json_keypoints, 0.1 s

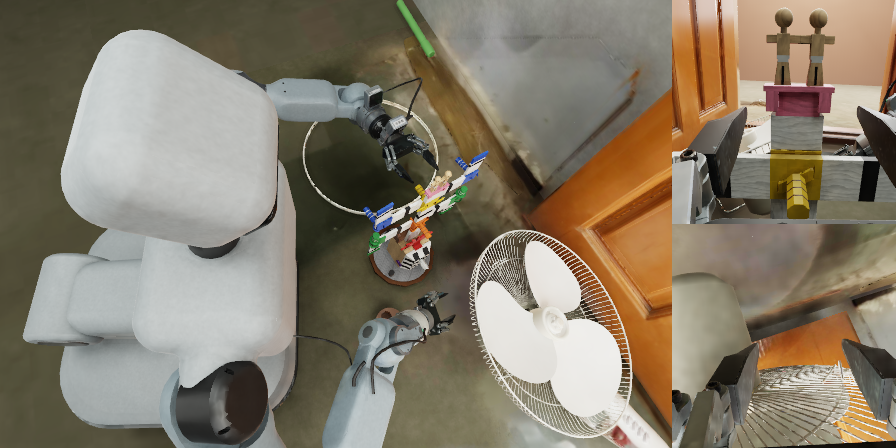R 461 -16 281, 70 36 -62, -26 93 24, 57. L 377 250 508, 47 -87 17, -88 -47 4, 71. Camera 159 -190 1290, 1 38 -93, 100 -3 0
{"right": {"points": [377.6, -59.0, 355.2, 471.4, -51.7, 271.3, 451.1, 20.1, 290.1]}, "left": {"points": [320.1, 354.1, 487.9, 336.8, 228.8, 510.0, 416.5, 271.6, 506.8]}}

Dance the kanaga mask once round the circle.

{"right": {"points": [377.6, -59.0, 355.2, 471.5, -52.2, 271.2, 450.8, 20.7, 290.2]}, "left": {"points": [315.0, 363.0, 485.7, 331.4, 237.5, 507.9, 412.4, 281.2, 504.5]}}
